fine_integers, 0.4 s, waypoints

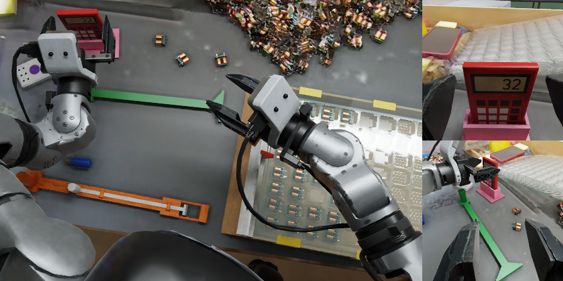R 287 98 149, 12 97 -22, 99 -13 0, 41. L 300 355 99, 86 50 -9, 50 -87 1, 79. Camera 100 17 724, 20 11 -97, 47 -88 0
28726,9836,14889,-14758,-12998,-11771,4054,29976,35539,9896,-20257,-5519,-18500,7906

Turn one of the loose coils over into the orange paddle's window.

27251,5024,15911,-15094,-13505,-11140,4030,28330,34428,11240,-20225,-5492,-18553,7976
